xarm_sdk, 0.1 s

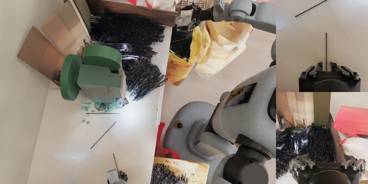R 431 -349 217, 80 21 -56, 27 -96 1, 102. L 329 447 15, 19 -18 -96, -69 -72 0, 22. Camera 287 314 1270, 12 -22 -97, -87 -49 0
right.set_servo_cartesian([430.9, -349.4, 216.5, 179.0, -55.7, 16.2])
right.set_gripper_position(850)
left.set_servo_cartesian([328.7, 446.5, 14.6, -179.9, -15.2, -43.8])
left.set_gripper_position(186)

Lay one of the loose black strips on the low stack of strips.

left.set_servo_cartesian([328.9, 446.6, 11.6, -179.9, -15.2, -43.8])
left.set_gripper_position(182)
